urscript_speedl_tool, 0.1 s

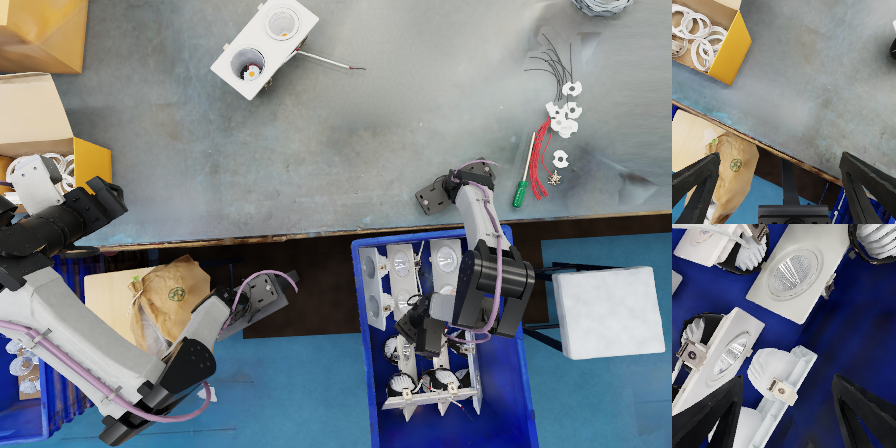R 182 978 -234, -15 91 -38, -71 -37 -60, 65. L -447 545 72, -22 88 42, 87 -2 49, 90. Camera 1179, -4 100 7, 100 4 0

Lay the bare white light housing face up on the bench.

speedl(in_tool([-0.131, -0.044, -0.006, -0.07, -0.27, 0.56]), a=5) # right
rq_move(68) # right
speedl(in_tool([0.000, 0.000, 0.000, 0.00, 0.00, 0.00]), a=5) # left
rq_move(0) # left
